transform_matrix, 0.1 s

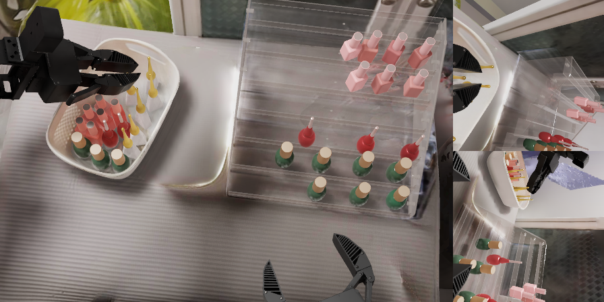R 335 -68 147, 88 42 -23, 43 -90 0, 94. L 593 201 114, 29 -79 -54, -94 -34 -1, 14. Camera 150 18 1026, 33 2 -94, 7 -100 0
right matrix: 0.207 0.429 0.879 0.335 0.095 -0.903 0.418 -0.068 0.974 -0.003 -0.228 0.147; gripper: 0.094
left matrix: 0.177 -0.941 0.288 0.593 -0.511 -0.338 -0.790 0.201 0.841 -0.007 -0.541 0.114; gripper: 0.014

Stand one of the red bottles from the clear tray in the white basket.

right matrix: 0.206 0.428 0.880 0.334 0.095 -0.904 0.418 -0.068 0.974 -0.003 -0.227 0.147
left matrix: 0.178 -0.941 0.289 0.592 -0.511 -0.339 -0.790 0.201 0.841 -0.007 -0.541 0.122
